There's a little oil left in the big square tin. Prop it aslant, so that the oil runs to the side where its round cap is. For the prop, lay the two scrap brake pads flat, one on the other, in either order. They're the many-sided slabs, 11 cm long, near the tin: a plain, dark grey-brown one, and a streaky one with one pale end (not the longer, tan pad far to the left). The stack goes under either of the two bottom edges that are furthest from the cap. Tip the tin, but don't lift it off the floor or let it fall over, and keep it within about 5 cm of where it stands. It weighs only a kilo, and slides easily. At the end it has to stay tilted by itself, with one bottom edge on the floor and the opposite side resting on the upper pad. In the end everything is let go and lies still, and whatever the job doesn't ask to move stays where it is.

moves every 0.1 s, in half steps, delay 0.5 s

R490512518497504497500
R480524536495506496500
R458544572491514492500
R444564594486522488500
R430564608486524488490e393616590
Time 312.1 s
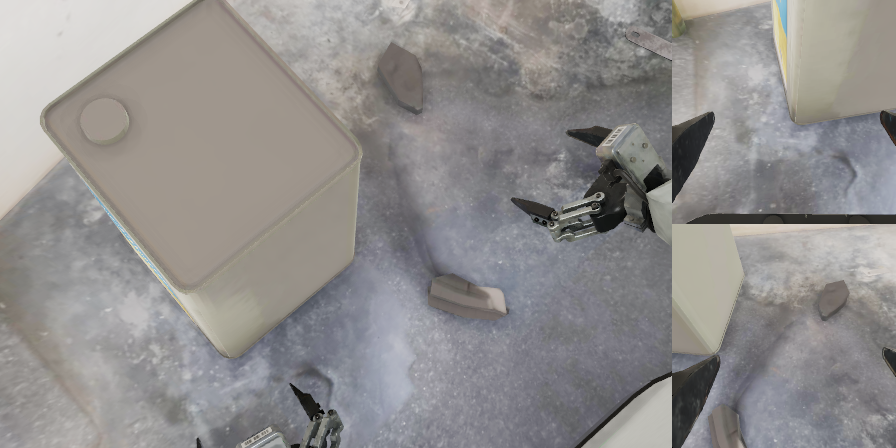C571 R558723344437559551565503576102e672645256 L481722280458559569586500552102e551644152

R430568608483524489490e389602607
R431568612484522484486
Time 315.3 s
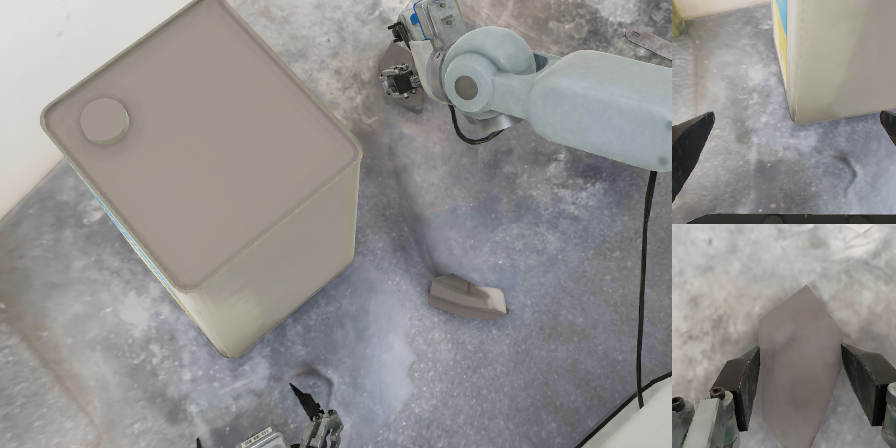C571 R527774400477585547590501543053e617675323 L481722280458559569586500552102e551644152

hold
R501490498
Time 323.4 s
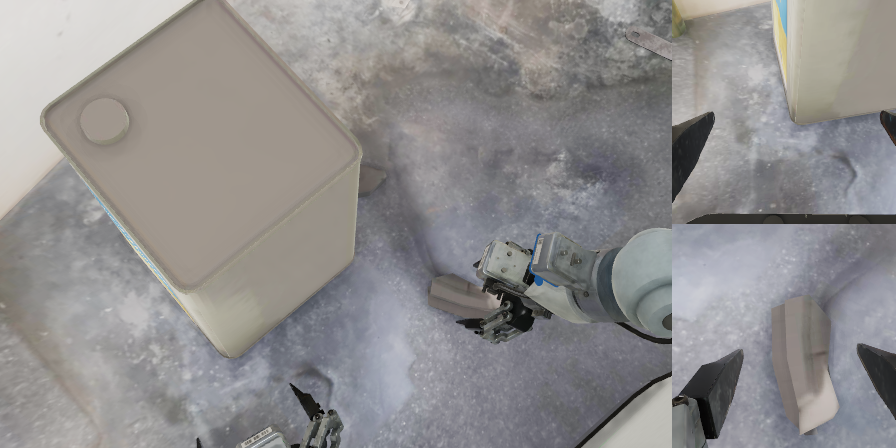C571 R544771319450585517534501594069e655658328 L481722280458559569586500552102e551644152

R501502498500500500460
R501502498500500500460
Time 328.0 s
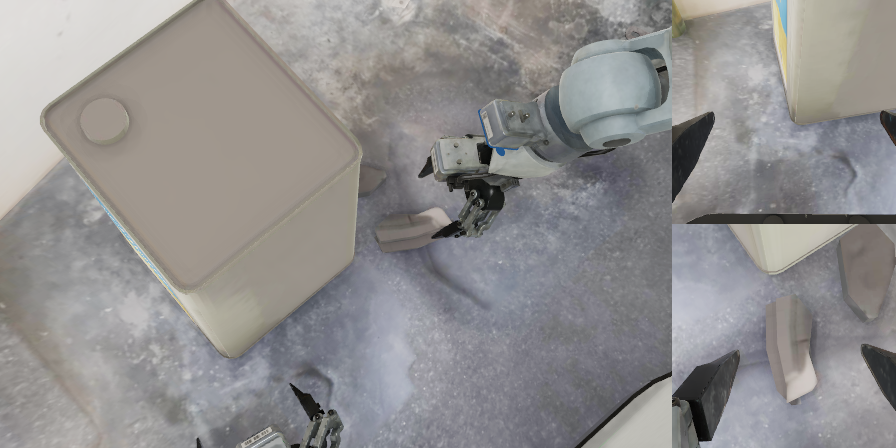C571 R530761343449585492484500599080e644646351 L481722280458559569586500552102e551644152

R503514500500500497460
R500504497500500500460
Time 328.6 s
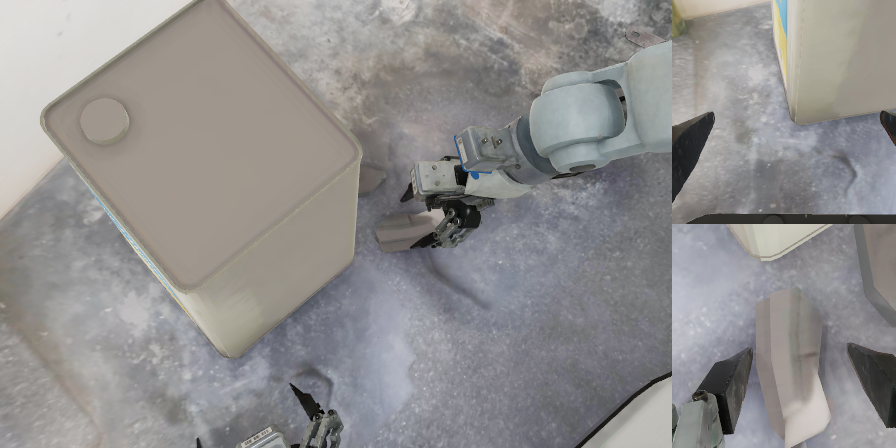C571 R528774343449586492484500599054e637653348 L481722280458559569586500552102e551644152

hold
hold
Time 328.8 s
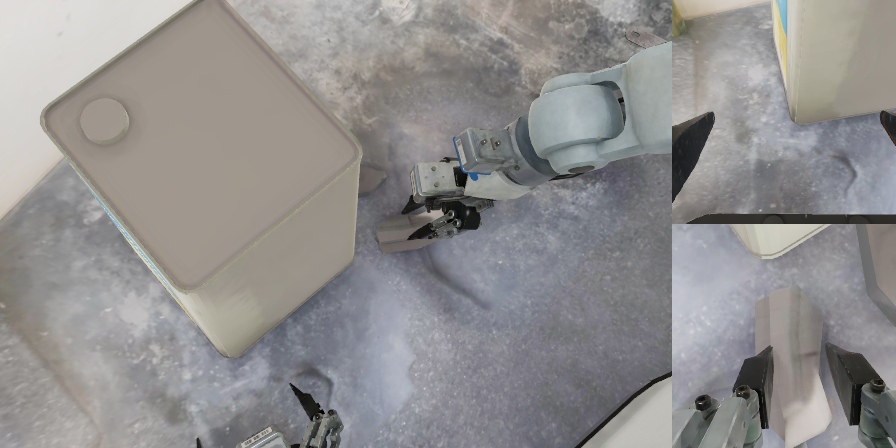C571 R527774343449585492484500599035e637653348 L481722280458559569586500552102e551644152

hold
hold
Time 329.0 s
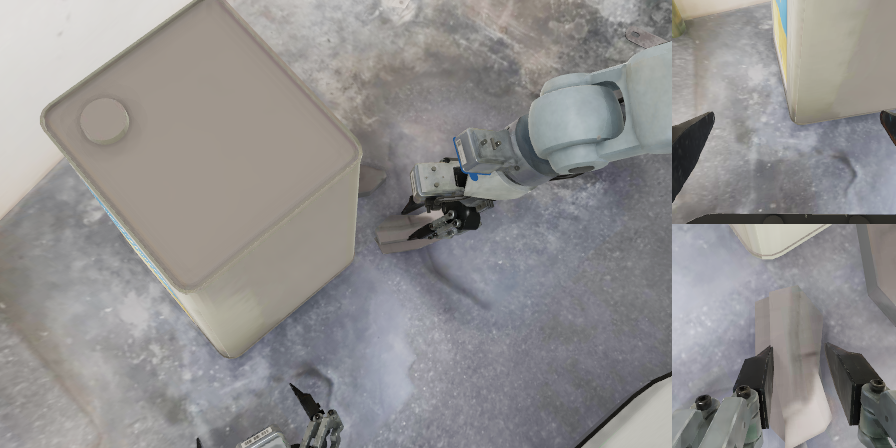C571 R527774343449585492484500599035e637653348 L481722280458559569586500552102e551644152

hold
R499486502
R497472503
R483446530
R465426554
R447430581
R440448590
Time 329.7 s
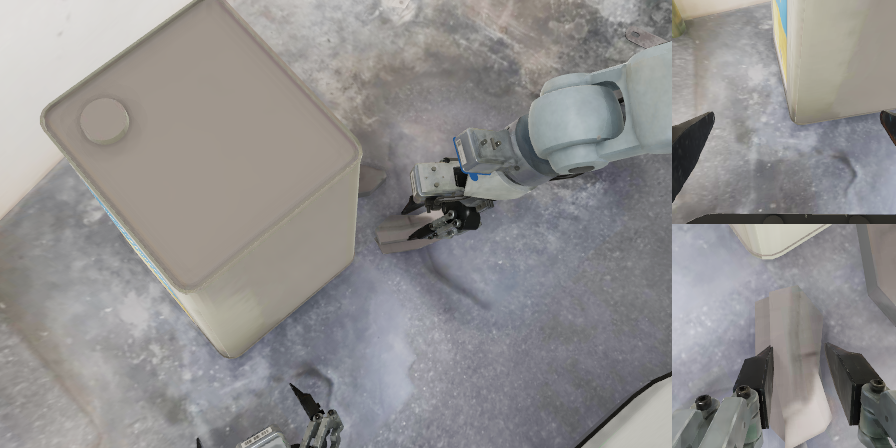C571 R528774342449586491484501599035e638653349 L481722280458559569586500552102e551644152

R438474589502500504490
R436490582
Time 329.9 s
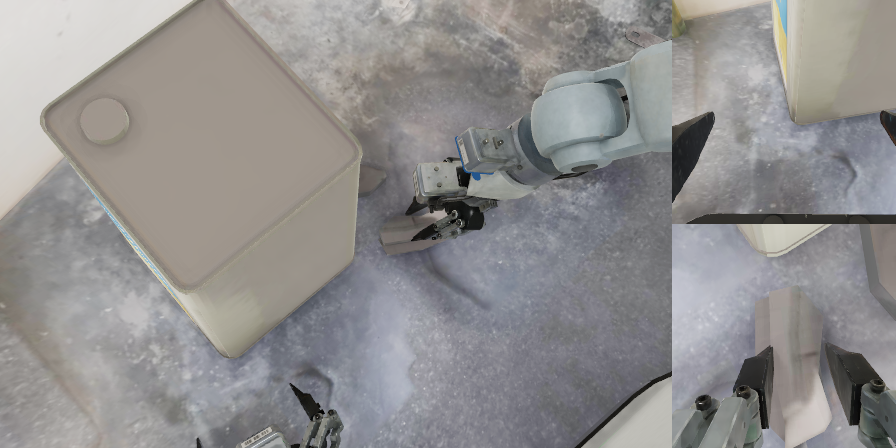C571 R528770343451586490484502599035e638651350 L481722280458559569586500552102e551644152

R452504551502498501490
R467510524
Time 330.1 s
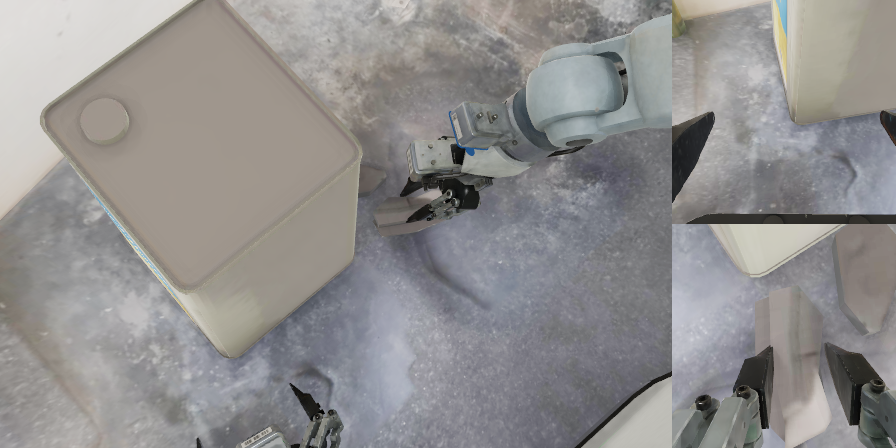C571 R524764350450586491484501599035e637649352 L481722280458559569586500552102e551644152

R485508506
R493500502
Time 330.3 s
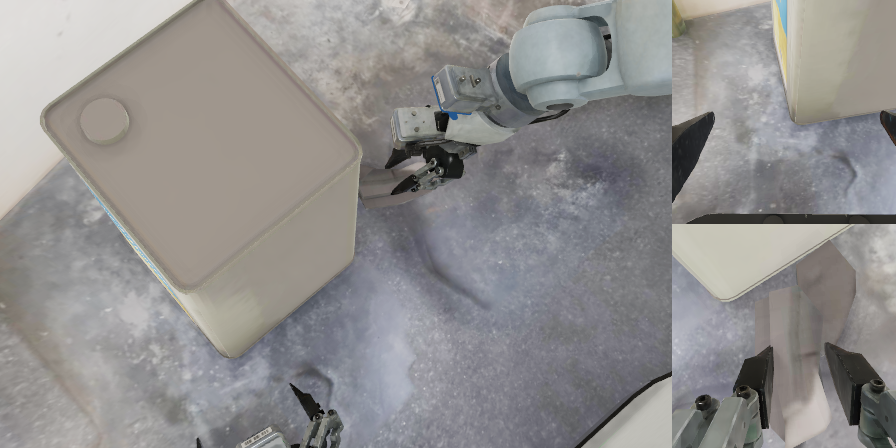C571 R518761358449586491483501599035e632648355 L481722280458559569586500552102e551644152

R495494506
R495494503
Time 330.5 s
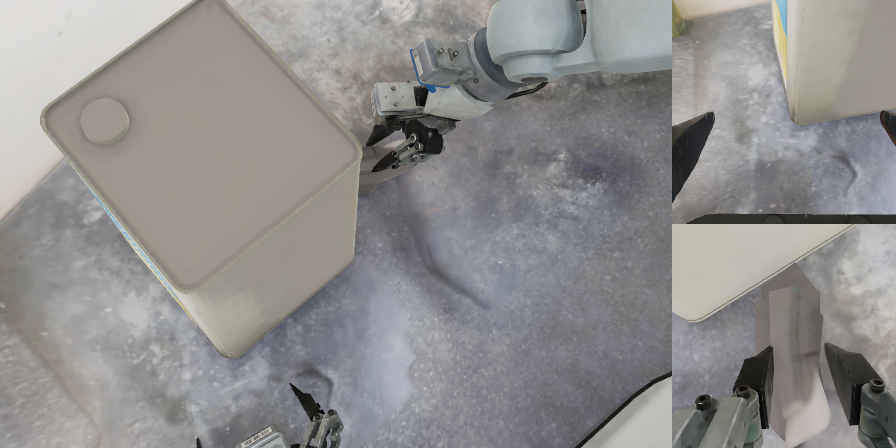C571 R513761364449585491483500599035e628649356 L481722280458559569586500552102e551644152

R497496503
R499498502
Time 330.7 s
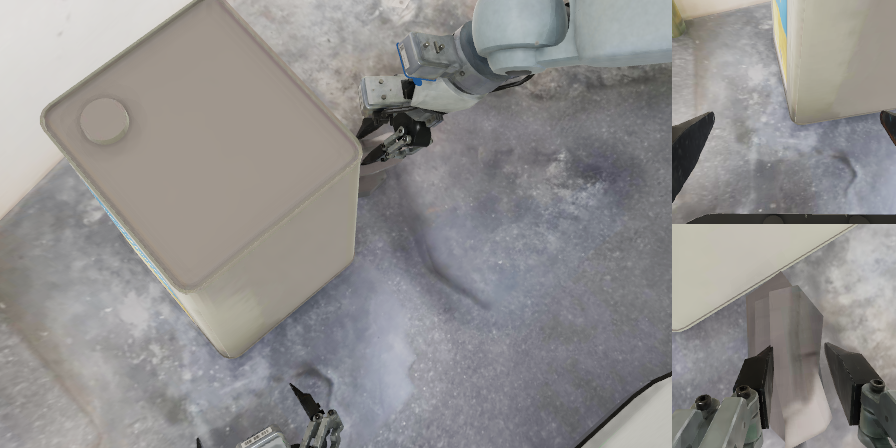C571 R512763364449586491483501598035e625650356 L481722280458559569586500552102e551644152

R499498502
hold
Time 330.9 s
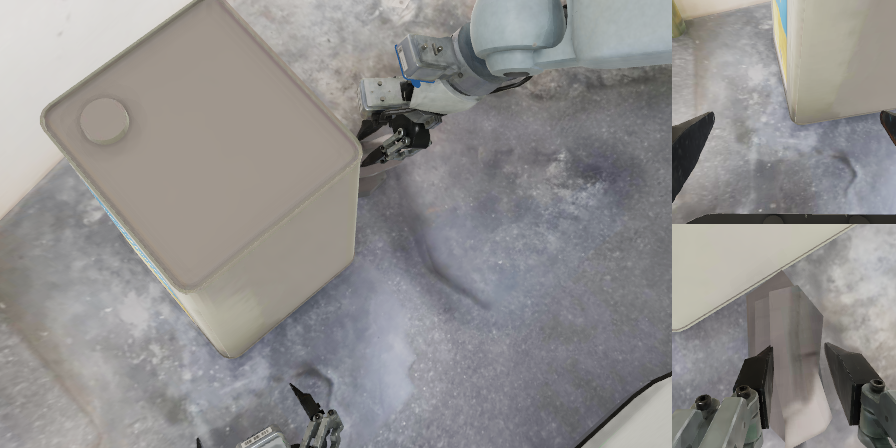C571 R512763364449586491483501598035e625650356 L481722280458559569586500552102e551644152

R488502493
R477506483
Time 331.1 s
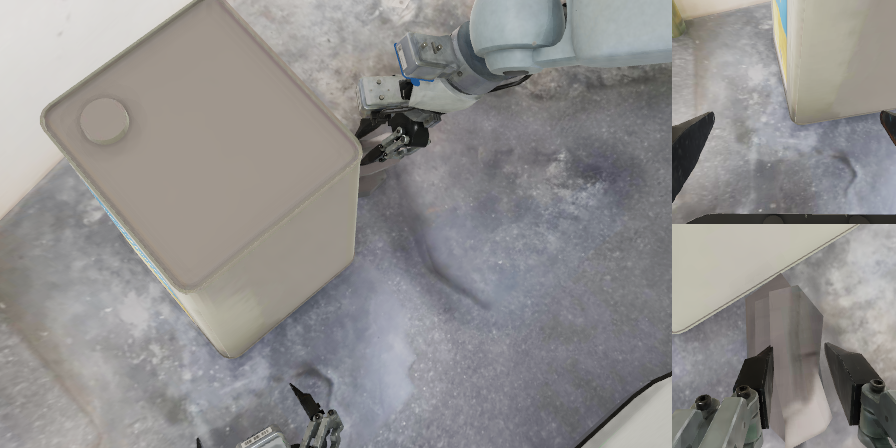C571 R511763365449585491482500598035e625650356 L481722280458559569586500552102e551644152

R474522481
R480538483
R495538490
R504528493
R504516498501502498520
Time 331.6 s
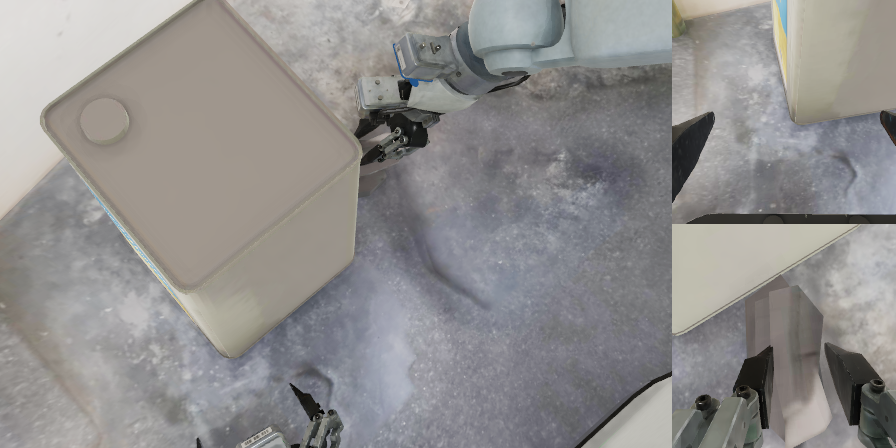C571 R510763363449585491483500598035e623651355 L481722280458559569586500552102e551644152

R503510497500502500520
R501506493498500499518
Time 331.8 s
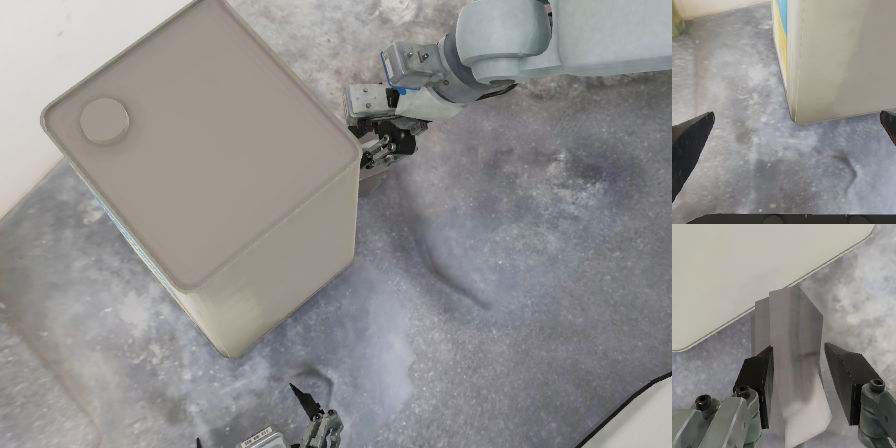C571 R507766362448585491482500598035e621652354 L481722280458559569586500552102e551644152

R504508493498500499506
R502506494
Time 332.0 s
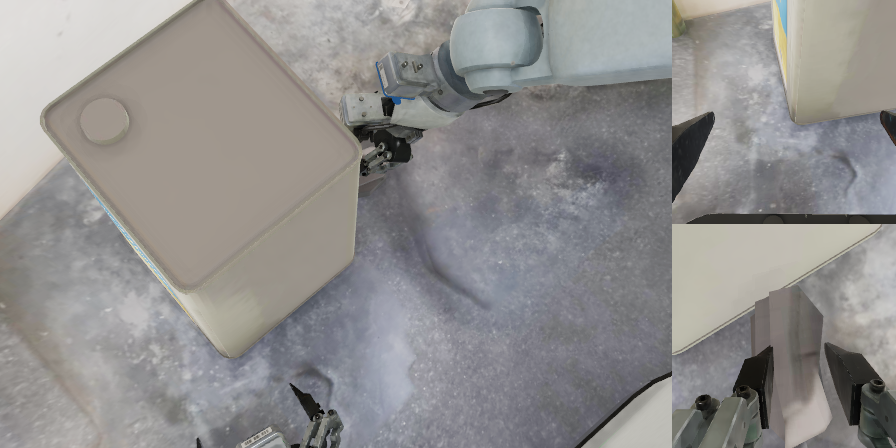C571 R507768362448585491483500598035e619653354 L481722280458559569586500552102e551644152

R504506495
R504506495
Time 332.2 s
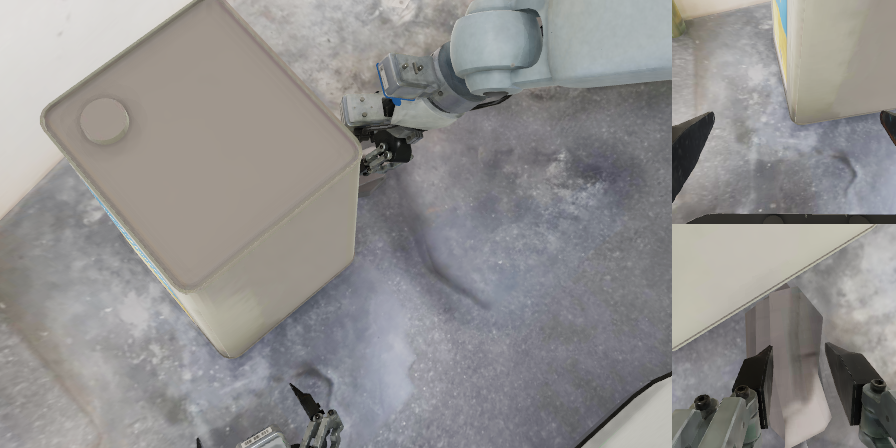C571 R506768362448585492483499599048e619654353 L481722280458559569586500552102e551644152

R503504497
R503502497
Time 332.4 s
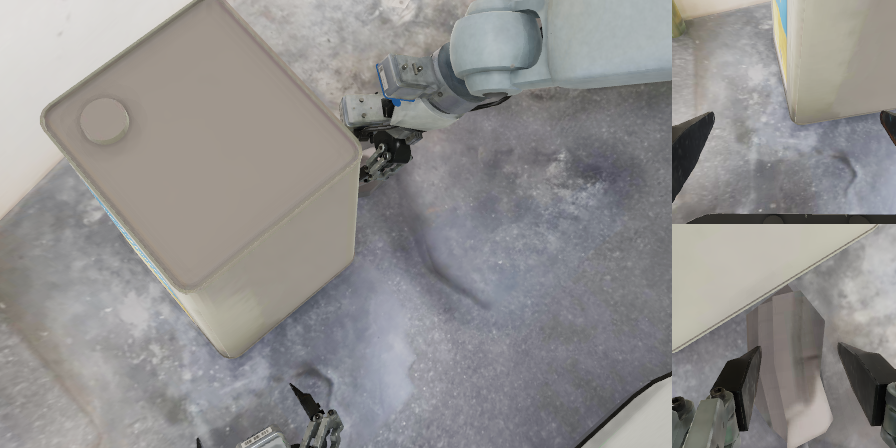C571 R506769362448585491483500599053e619654353 L481722280458559569586500552102e551644152

hold
hold
hold
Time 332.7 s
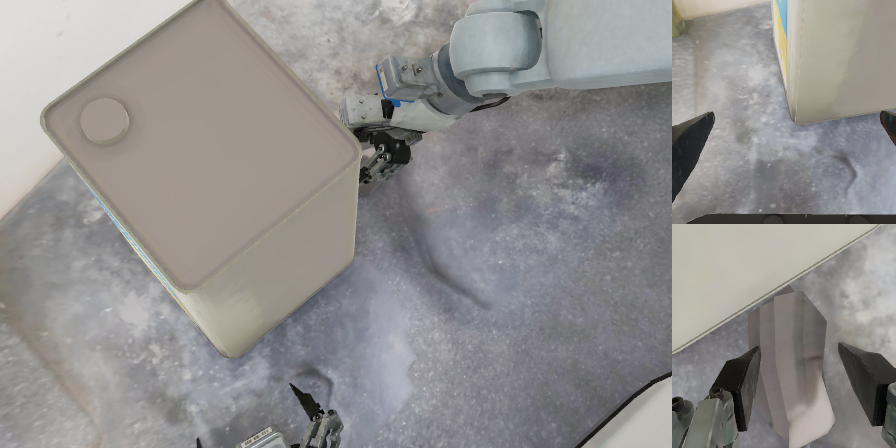C571 R507769362448585491483500599053e619654353 L481722280458559569586500552102e551644152

hold
R503484503 L481510497502506501500
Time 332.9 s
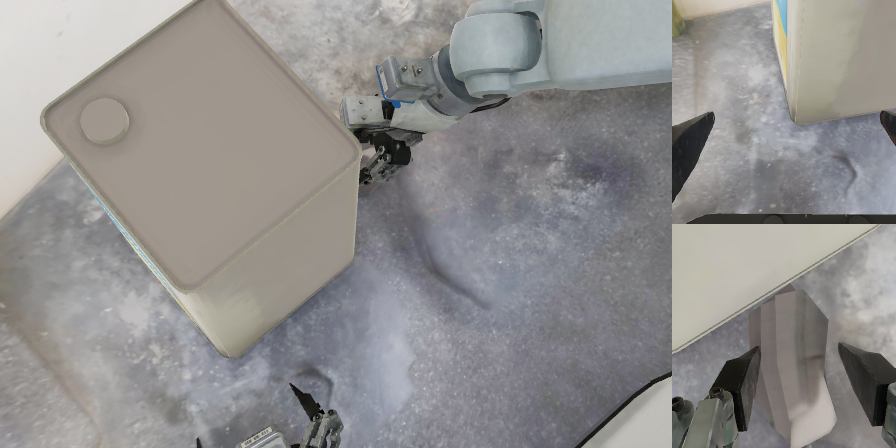C571 R507769361448585491483500599053e619654353 L481722280458559569586500552102e551644152

R505468504 L461518496500512503500
R501426508502498501507 L419542503501522508500
R494390513500496503507 L394558518504530508500
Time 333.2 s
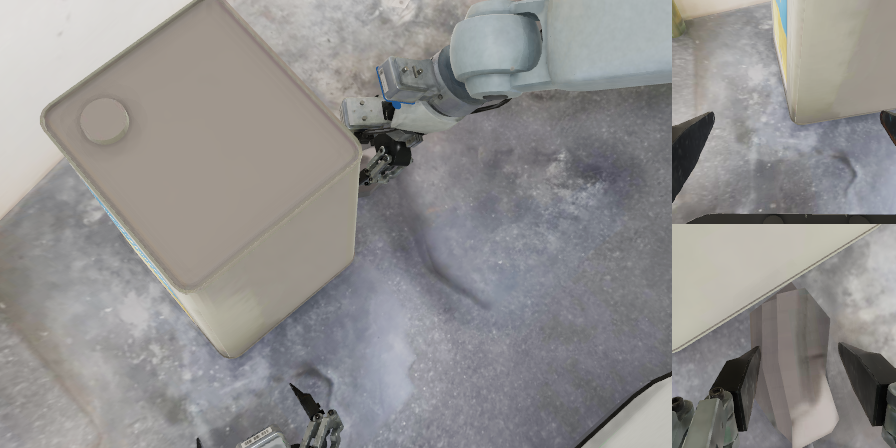C571 R507769361448585491483500599053e619654353 L481722280458559569586500552102e550644152

R484366510498486509519 L378574530501534511500
R479362503496476515516 L383576548502536513500
R479364503496470517525 L398576568504538511500
